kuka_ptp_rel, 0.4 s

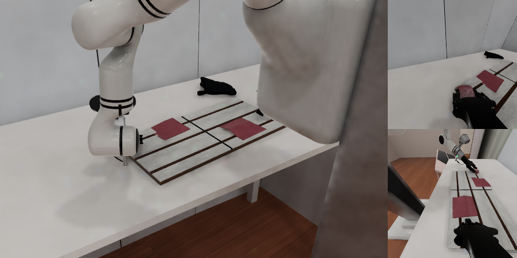R joints 63 91 -69 39 -110 -71 25, 304 -198 43, -3 63 -78, 100 5 0, 0. L joints -51 -100 50 -58 48 65 -5, 420 201 31, 74 -40 -53, -48 -88 0, 48. Camera -374 581 576, 68 -53 -51, -60 -80 1

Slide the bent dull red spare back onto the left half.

R: PTP_REL {A1 0.01, A2 0.01, A3 -0.07, A4 0.12, A5 0.11, A6 0.01, A7 -0.15}
L: GRIP(40.1)
